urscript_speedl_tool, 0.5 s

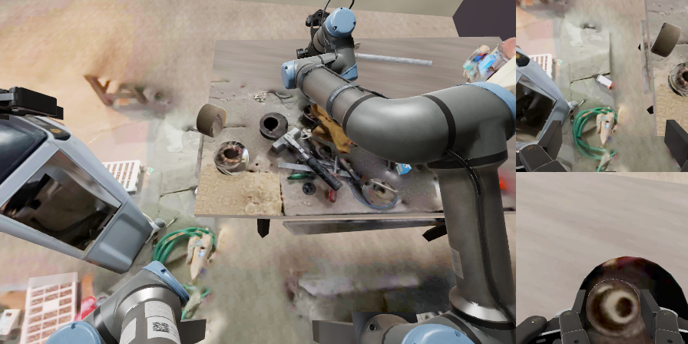R 192 684 872, -11 81 57, 98 0 19, 49. L -384 344 301, 0 88 48, 100 0 0, 88. Camera 778, -1 88 48, 100 1 0

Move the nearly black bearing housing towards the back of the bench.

speedl(in_tool([-0.029, 0.115, 0.080, -0.03, 0.00, 0.06]), a=5) # right
rq_move(230) # right
speedl(in_tool([0.000, 0.000, 0.000, 0.00, 0.00, 0.00]), a=5) # left
rq_move(0) # left
